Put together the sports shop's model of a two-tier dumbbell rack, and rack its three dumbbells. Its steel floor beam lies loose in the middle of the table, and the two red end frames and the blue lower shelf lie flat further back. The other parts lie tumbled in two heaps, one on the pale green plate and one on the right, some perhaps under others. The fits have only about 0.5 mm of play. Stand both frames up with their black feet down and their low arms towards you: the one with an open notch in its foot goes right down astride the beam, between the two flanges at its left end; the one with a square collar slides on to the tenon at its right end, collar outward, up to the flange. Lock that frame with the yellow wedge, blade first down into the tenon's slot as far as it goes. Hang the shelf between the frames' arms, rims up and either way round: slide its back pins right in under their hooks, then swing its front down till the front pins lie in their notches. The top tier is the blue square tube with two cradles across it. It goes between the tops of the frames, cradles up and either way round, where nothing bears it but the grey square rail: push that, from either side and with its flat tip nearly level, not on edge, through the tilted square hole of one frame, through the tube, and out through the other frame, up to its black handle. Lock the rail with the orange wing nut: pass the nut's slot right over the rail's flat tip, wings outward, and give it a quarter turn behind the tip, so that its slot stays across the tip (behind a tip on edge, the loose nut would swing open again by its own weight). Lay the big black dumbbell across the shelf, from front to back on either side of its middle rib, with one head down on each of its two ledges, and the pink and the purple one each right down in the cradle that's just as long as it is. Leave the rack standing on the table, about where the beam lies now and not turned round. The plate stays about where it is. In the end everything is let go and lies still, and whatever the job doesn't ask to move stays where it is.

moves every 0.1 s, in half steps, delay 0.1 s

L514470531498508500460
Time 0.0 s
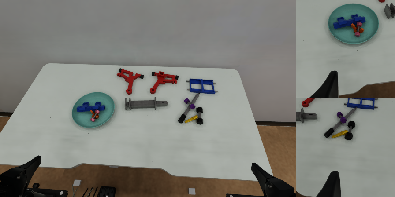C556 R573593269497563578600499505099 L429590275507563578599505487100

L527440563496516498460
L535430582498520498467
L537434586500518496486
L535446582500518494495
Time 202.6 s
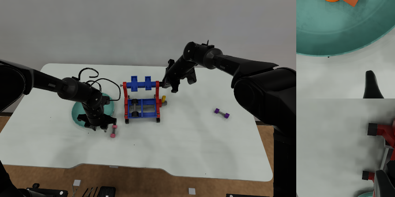C556 R516636359462591518503520402020 L451655320487599499599512490037

R498500496 L429486526527514509500
R498500498 L437486527528518504500
R496500496 L440486531532524502500
R496500496 L454486537534532496500
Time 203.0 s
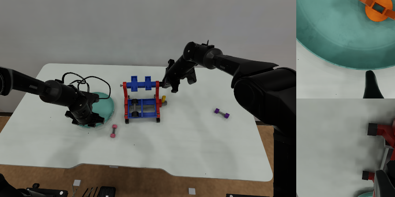C556 R516636359462591518503520402020 L439653325485597516597518484037

R496500496 L468486538532536492500
R498500496 L490488533527538486500
R496500496 L502488528523540483500
R498500496 L513492523517538481500
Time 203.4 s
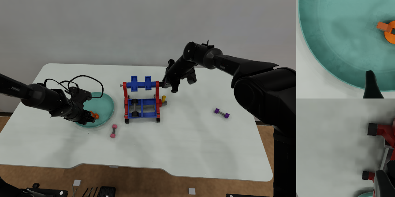C556 R516636359462591518503520402020 L434651331494594535594517470037

R498500496 L519494519511534481500
R496500496 L519498513507530486500
R496500496 L514502503501522490500
R498500498 L512504505500518492500
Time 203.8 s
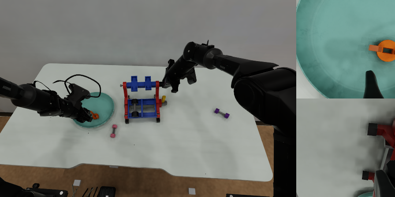C556 R516636359462591518503521402020 L436650335509590542588512455037

R498500498 L513502509499516490500
R496500496 L515502511499518490500
R496500496 L515504511499520490500
R498500496 L512504507500516492500
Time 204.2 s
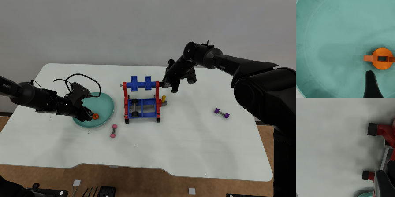C556 R516636359462591518503521402020 L438650336518590541584508447037

R498500496 L508504502500510494500
R498500498 L506502498500504496500
R496500496 L504502498
R496500496 L504502498
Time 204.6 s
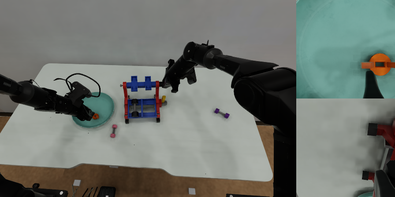C556 R516636359462591518503521402020 L439650337522589540582506442037

R496500498 L502502496
R498500496
R496500496
R496500496
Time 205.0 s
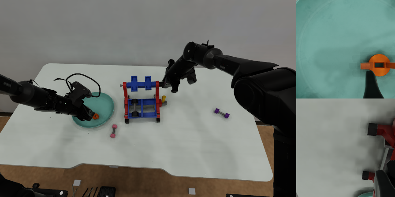C556 R516636359462591518503521402020 L439650337523589540581505442037

R498500496 L502502498498500500537
R498500496 L500502498498500500537
R496500496 L500502498498502500523
R496500496 L500500500500502500505
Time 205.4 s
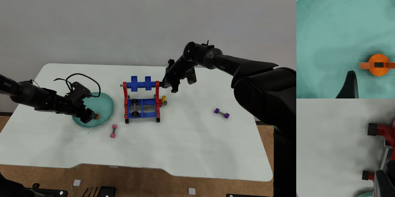C556 R516636359462591518503521402020 L439650337523589540582505443071

R498500496
R496500496
R496500496
R498500496 L506516508
L511530513
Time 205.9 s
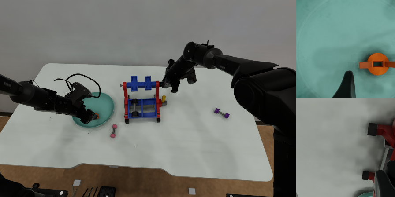C556 R516636359462591518503521402020 L439651337523589539581504442074

R496500496 L511536515
R496500496 L513530515
R498500496 L511524513
R498500496 L511518511
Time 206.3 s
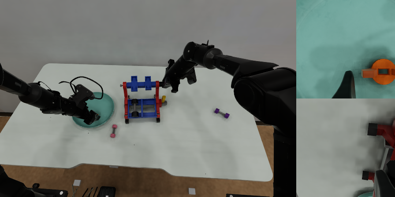C556 R516636359462591518503521402020 L440656338523589539582504442074

R496500496 L509516510
R496500496 L509514510
R498500496 L509514510
R498500498 L510514507
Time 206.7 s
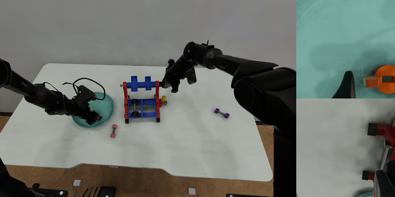C556 R516636359462591518503521402020 L441659340523589539582504442074

R496500496 L508510506
R498500496 L506504504
R498500496 L506500504
R498500496 L506498504
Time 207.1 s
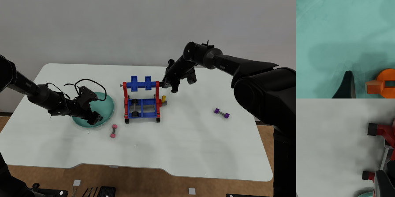C556 R516636359462591518503521402020 L441661340523589539582504442074

R498500496 L506498504
R496500496 L506498502
R496500496 L504500502
R498500496
R496500496
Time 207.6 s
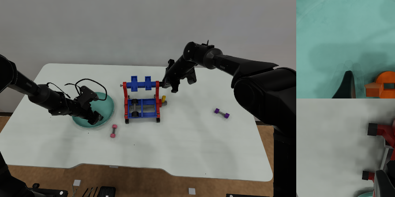C556 R516636359462591518503521402020 L442661341523589539581505442074

R496500496 L500500500500500500460
R498500496 L500500500500500500460
R498500496 L500500500500500500460
R496500498 L500500500500500500460
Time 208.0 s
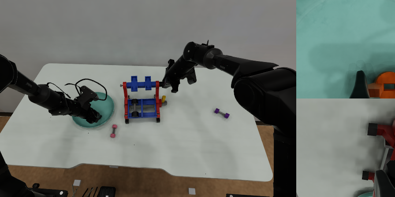C556 R516636359462591518503521402020 L442661341523589540581505442053

R498500498 L500500500500500500460
R498500496 L500500500500500500460
R498500496
R496500496
R496500496
R498500496
R498500496
R496500496
R498500498
R498500496
R496500496 L496474498500498502490
R496500496 L492450496500496502490
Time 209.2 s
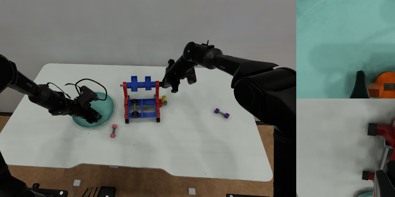C556 R516636359462591518503521402020 L442661341523589539582504442053

R498500496 L473442517504482506490
R496500496 L454448537506468508490
R496500496 L456468532504470508490
R498500496 L448470541506462508490
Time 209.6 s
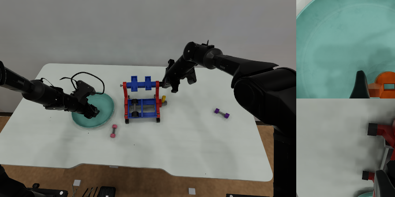C556 R516636359462591518503521402020 L440654344518588543586506450053

R498500496 L438468547509458510490
R498500496 L429466550508450508490
R496500496 L423466548508444506490
R496500496 L424472536504442504490
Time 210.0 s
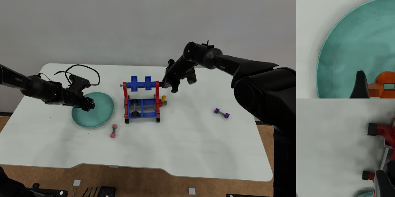C556 R516636359462591518503521402020 L432650351506588548594510469053

R498500496 L427476526500442504490
R498500496 L433482514496444500490
R498500496 L438488505492444498490
R496500496 L446492497488446497490
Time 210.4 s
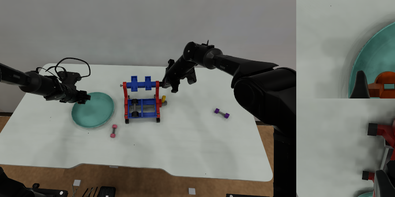C556 R516636359462591518503521402020 L422648356491587548599511498053

R498500496 L451496491486448495490
R496500496 L461502482483450491490
R496500496 L467506476483452489490
R498500496 L476510471481452485490
